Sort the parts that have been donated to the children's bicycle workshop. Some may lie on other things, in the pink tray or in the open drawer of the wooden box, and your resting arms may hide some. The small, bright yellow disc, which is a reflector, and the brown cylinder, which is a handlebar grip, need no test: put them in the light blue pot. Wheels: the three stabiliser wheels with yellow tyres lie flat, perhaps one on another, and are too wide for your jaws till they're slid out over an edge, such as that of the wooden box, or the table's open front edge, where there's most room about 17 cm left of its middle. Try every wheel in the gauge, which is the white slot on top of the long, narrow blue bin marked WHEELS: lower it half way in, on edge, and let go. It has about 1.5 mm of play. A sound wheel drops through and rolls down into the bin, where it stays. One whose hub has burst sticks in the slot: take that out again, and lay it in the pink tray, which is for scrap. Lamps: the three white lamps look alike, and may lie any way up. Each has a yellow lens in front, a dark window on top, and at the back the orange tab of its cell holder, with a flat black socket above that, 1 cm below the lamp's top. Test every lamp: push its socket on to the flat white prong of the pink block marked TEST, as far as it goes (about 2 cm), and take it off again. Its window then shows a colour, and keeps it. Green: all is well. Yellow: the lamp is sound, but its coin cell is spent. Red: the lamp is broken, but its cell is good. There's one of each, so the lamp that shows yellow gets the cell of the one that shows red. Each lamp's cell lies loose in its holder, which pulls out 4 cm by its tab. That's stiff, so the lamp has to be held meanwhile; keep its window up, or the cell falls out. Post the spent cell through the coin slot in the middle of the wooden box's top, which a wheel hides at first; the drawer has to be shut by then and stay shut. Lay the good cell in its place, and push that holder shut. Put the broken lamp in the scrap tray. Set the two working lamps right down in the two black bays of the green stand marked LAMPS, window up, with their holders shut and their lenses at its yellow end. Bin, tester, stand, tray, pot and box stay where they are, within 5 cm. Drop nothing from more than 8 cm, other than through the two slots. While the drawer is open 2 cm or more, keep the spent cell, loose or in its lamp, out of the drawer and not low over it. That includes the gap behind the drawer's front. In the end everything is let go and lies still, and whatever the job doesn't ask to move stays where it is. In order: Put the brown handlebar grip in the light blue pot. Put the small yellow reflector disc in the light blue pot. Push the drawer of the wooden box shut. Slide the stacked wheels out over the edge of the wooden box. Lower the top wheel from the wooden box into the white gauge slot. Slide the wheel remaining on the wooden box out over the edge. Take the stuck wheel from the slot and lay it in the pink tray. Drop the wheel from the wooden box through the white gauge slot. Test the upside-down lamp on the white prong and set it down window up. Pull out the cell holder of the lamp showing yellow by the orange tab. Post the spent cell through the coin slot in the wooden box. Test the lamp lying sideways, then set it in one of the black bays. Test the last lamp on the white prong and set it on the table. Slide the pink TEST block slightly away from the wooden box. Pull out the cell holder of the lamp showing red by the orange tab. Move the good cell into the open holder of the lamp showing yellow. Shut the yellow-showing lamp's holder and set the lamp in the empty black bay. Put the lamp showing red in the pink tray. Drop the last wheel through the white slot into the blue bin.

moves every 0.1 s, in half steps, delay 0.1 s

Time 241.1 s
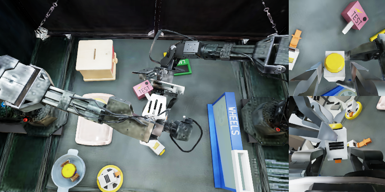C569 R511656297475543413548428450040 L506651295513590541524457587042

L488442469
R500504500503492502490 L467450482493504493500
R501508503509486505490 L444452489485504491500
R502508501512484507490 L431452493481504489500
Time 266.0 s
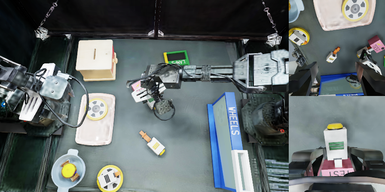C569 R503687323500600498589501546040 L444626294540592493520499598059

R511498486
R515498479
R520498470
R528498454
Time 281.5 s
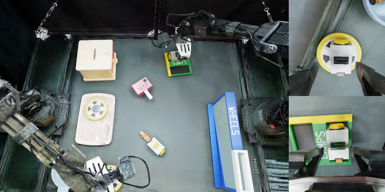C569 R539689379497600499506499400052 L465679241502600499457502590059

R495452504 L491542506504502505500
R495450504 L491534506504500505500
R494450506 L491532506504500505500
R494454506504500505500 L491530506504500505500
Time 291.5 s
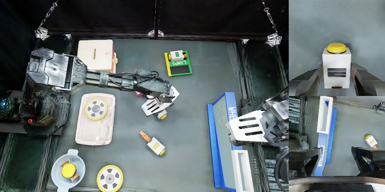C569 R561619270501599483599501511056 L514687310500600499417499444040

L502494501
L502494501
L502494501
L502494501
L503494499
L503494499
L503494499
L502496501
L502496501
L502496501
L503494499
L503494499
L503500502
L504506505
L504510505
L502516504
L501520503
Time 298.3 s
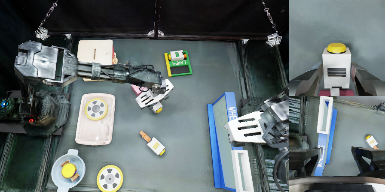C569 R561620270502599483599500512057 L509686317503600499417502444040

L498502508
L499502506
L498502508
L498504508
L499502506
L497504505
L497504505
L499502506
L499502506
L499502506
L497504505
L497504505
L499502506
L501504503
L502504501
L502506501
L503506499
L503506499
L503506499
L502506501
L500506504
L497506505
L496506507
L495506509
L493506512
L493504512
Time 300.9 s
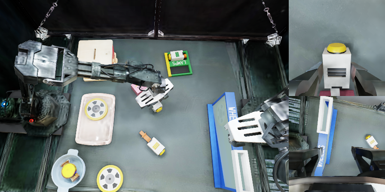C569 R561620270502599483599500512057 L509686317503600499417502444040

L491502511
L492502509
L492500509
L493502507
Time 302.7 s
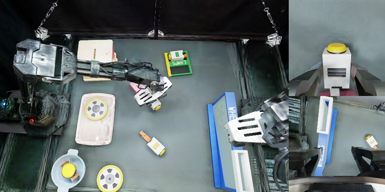C569 R561620270502599483599500512057 L508687320503600499417502444040

L502500504498492503490
L508498502499492502490
L510500499499492502490
L511502497499492502490
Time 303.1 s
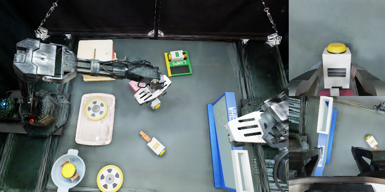C569 R561620270502599483599500512057 L507686321501600499420500441040

L511506497496492502490
L511506497497494501490
L510504495
L509506494
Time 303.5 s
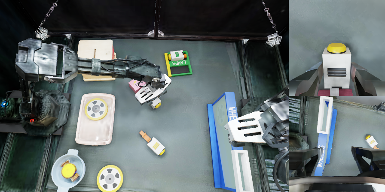C569 R561620270502599483599500512057 L508686321500600498422499438040

L509506494
L509506494
L509506494
L509506494
L507506493
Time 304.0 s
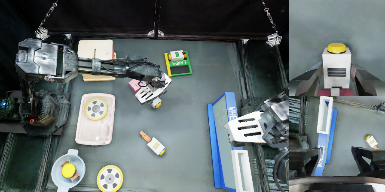C569 R561620270502599483599500512057 L508686322501600498423499437040

L505506489
L504504490
L505502489
L503502488
L505500489
L503502488
L503502488
L503502488
L503502488
L503502488
L503502488
L503502488
L504500490
L502500492
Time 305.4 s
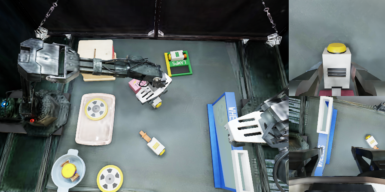C569 R561619270502599483599500512057 L508686322500600498423499436040

L501500494
L502500497
L500500496
L500500496
L500500496
L500500496
L500500496
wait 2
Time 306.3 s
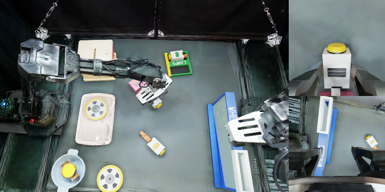C569 R561619270502599483599500512057 L509686321500600498423499437040

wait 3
L502500501
hold
L505500503
L507500504
L504500505
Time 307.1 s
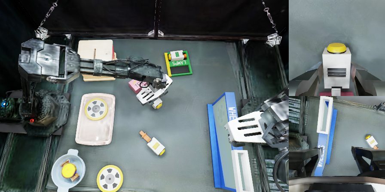C569 R561619270502599483599500512057 L509686321501600498423499437040

L502500504
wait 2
L500500504
L499500506
L497500505
L496500507
L495500509
L494500510
L494500510
L494500510
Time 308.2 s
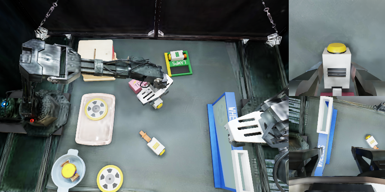C569 R561619270502599483599500512057 L509686321501600498422499437040

L492500509
L491500511
L491498511
L491496511
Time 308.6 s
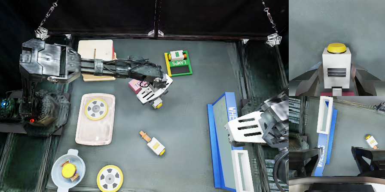C569 R561619270502599483599500512057 L509687322500600498422499437040

L492496509
L495496509
L495494509
L495494509
L495494509
L495494509
L495494509
L498494508
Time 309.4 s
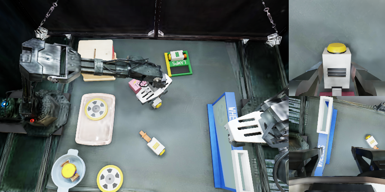C569 R561619270502599483599500512057 L508687322500600497422498437040

L498492508
L498492508
L498492508
L499492509
L498494508
L498492508
L498494508
L498494508
L498494508
L499492509
L499494509
L499496506
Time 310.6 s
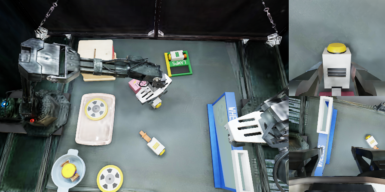C569 R561619270502599483599500512057 L508687322500600497422499437040

L499498506
L499498506
L499500506
hold
hold
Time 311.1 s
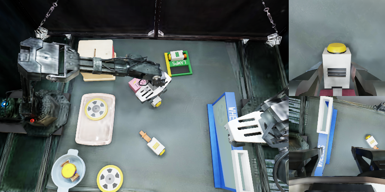C569 R561619270502599483599500512057 L508687323501600497423499437040

hold
L497500501
L496500502
L495500504
L495500504
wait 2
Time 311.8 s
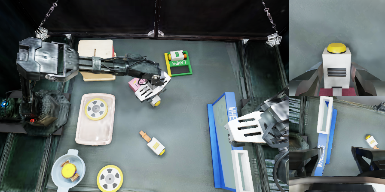C569 R561619270502599483599500512057 L507686324500600498423499437040

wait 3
L499500502
L494500506
L492500509
L491500511
L493502512
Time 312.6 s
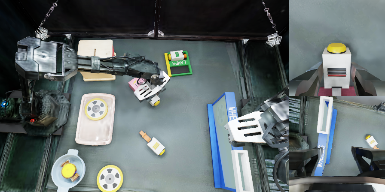C569 R561619270502599483599500512057 L506686325501600498422499437040

L491502511
L490502513
L492500514
L494500510
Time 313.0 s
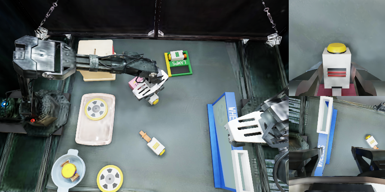C569 R561619270502599483599500512057 L505686326501600498422499437040

L496502507
L498502503
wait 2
L497500505
L495500509
L495502509
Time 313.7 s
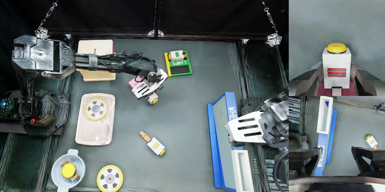C569 R561619270502599483599500512057 L504686327501600497422499437040

L496500507
L498500508
L498502508
L498502508
L498502508
L498502508
L498502508
L498502508
L498502508
L499500506
L499500506
L499500506
L500500504
L500500504
L500500504
L500500504
L500500504
L500500504
hold
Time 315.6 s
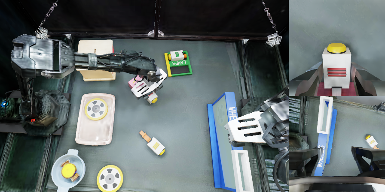C569 R561619270502599483599500512057 L504686327501600497422499437040

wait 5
L503502495
L508500491
L510500487
L516500482
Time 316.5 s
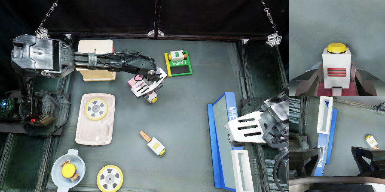C569 R561619270502599483599500512057 L504686328500600497423499437040

L526502469
L534502455
L546500439
L555500426
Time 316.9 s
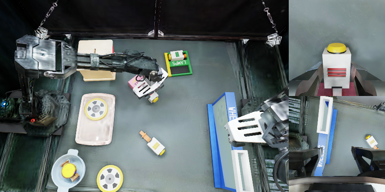C569 R561619270502599483599500512057 L506686327499600498424498435040

L557478418499506497490
L557458415
L546458409497494498490
L540460400497484498490
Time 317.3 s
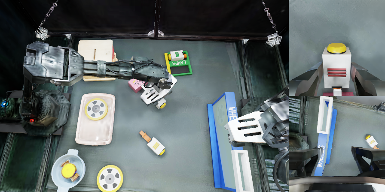C569 R561619270502599483599500512057 L513682319500600499424499435040

L530476413496486500490
L524492407496482500490
L524500400496472500490
L521504412496478500490
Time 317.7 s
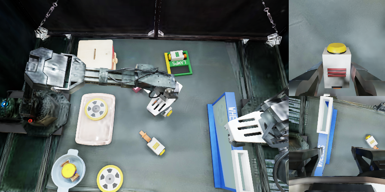C569 R561619270502599483599500512057 L518677308501600499435500424040

L520504402496480500490
L521504400496474500490
L518504413496480500490
L514522420496488500490
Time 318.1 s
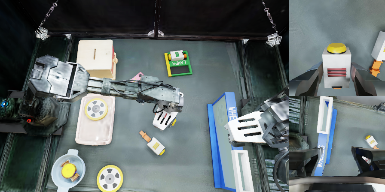C569 R561619270502599483599500512057 L521676297501600499450500414040

L511536432496490500490
L509532447496494500490
L506532456
L503534460
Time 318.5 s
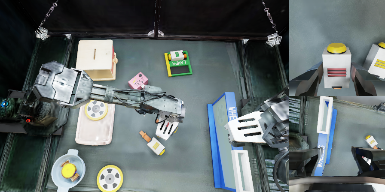C569 R561619270502599483599500512057 L522680292501600499456500410040

L501534463
L499530464
L496528465
L496526465
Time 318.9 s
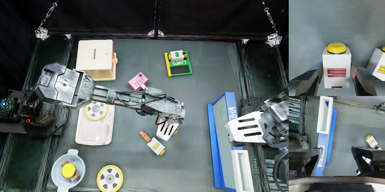C569 R561619270502599483599500512057 L523684292502600499456500410040

L496526465
L496528465
L496530465
L496528465
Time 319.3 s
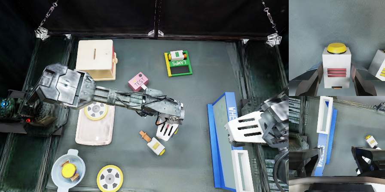C569 R561619270502599483599500512057 L523686292502600499456500410040

L496520465
L494516464
L494514464
L496514465
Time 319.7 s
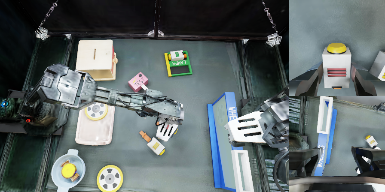C569 R561619270502599483599500512057 L523688292502600499456500410040

L494514464
L496514465
L496512465
L496510465
L496510465
L496510465
L497510470
L499506483
L500502493
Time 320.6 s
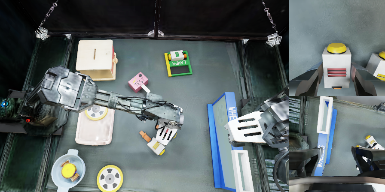C569 R561619270502599483599500512057 L522689288501600498455499411040

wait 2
L501502498
L501504498
L500504500500500500515
L500502500500500500515
L500502500500500500512
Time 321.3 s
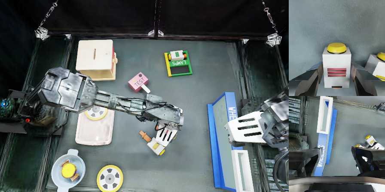C569 R561619270502599483599500512057 L522689287502600498455499411046

hold
hold
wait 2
L500482500
L498462499
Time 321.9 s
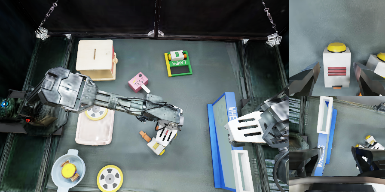C569 R561619270502599483599500512057 L522689287501600498455499411053

L494434513502502501500
L493410524501506498500
L486418550504512498500
L479440572507516497500
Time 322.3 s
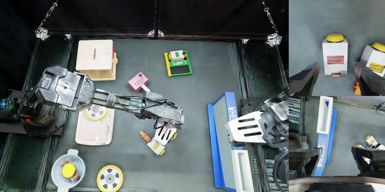C569 R561619270502599483599500512057 L519683289497600499452497412053

L472462584507518500500
L468470586506518501494
L465474584506520501494
L465474584508520502500
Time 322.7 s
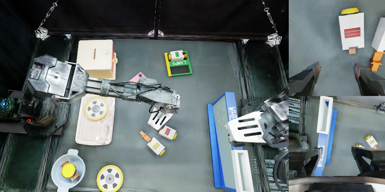C569 R561619270502599483599500512057 L515680300495600502443499418051

L466476582508520502500
L466476582508520502500
L466476582508518502500
L467476581508518502495
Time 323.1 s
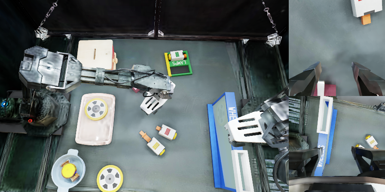C569 R561619270502599483599500512057 L508678315491599507432499427048

L470478573508516502495
L473480563506514501500
L482482545504510500500
L485488536504506498500
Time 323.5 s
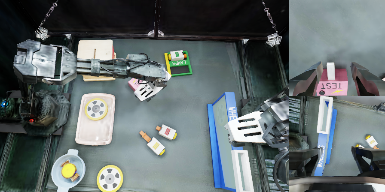C569 R561619270502599483599500512057 L503678326488599511425498434043

L487494529504504498500
L487494529
L488494528
L490492524502504497500
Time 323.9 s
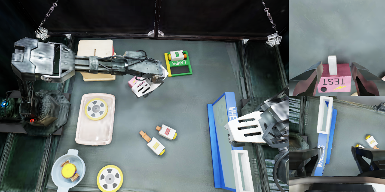C569 R561619270502599483599500512057 L501679330488599512424498435043

L494490517
L495490516
L495492516
L494494517
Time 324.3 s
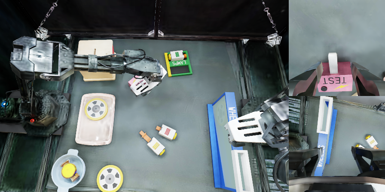C569 R561619270502599483599500512057 L500680332488599512423498436043

L495492516
L497488512
L498486511
L501484510
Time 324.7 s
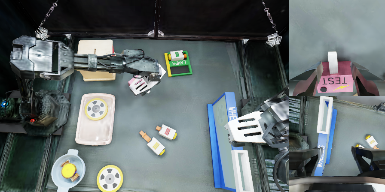C569 R561619270502599483599500512057 L499682333488599512423498436043

L501484510
L501484510
L501484510
L501484510
L500486507
L500492504
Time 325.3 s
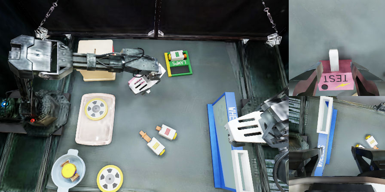C569 R561619270502599483599500512057 L499680334489599512423500436043

hold
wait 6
L499514502500498500500
L500526504500496500500
L500534507
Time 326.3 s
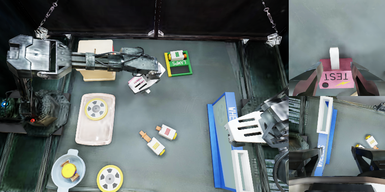C569 R561619270502599483599500512057 L499680334490599513423500436043

L499544506499494502500
L497546505501492503500
L498548503500494504500
R490516505501492503500 L497538501
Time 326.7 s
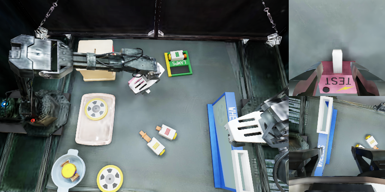C569 R561619270502599483599500512057 L499684335491599513425502434043

R480532509504484505500 L496530500
R466554517509476505500 L497524498
R457566521511472505500 L497522498
R464558520510478504500 L497522498
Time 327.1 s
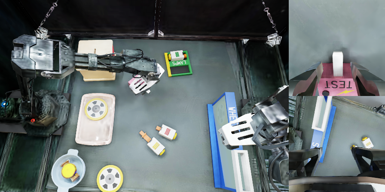C569 R557625271500599486597504524057 L499685336491599513425502434043

R463558522510478504500 L497522498500498504460
R459566524511474505500 L497522498500498504460
R466558521510480504500 L497522498500498504471
R465560523510478504500 L497522498500498504485
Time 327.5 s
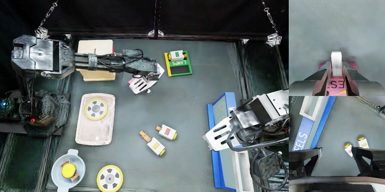C569 R550634273498600491591506540057 L499685336491599513425502434016

R461566525511474505500 L497522498500498504485
R467558524510478504500 L497520498498498503485
R465558523509478505500 L497520498
R461564525510474506500 L497520498
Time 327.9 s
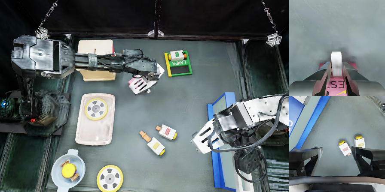C569 R543644276495600496583507555057 L499685336491599513425502434016

R467558524510478504500 L497520498
R467560524510478504500 L497520498
R462564528511474505500 L497520498
R468556525509478505500 L497520498
